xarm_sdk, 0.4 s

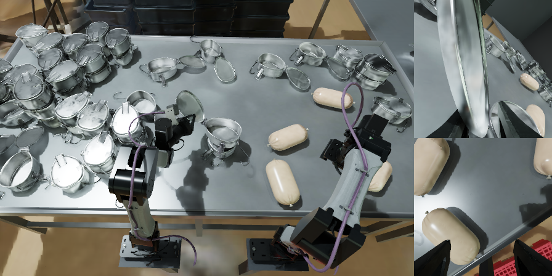R 246 -393 270, 33 -21 -92, -57 -82 -2, 57. L 473 104 185, 85 -49 -18, -27 -70 66, 25. Camera -125 39 969, 54 0 -84, 2 -100 2
right.set_servo_cartesian([246.4, -392.5, 270.2, -178.7, -23.1, -35.4])
right.set_gripper_position(543)
left.set_servo_cartesian([472.6, 104.2, 185.0, 105.4, -46.5, 48.5])
left.set_gripper_position(240)

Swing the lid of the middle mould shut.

right.set_gripper_position(538)
left.set_servo_cartesian([453.9, 76.2, 225.2, 155.4, -80.6, 2.7])
left.set_gripper_position(236)
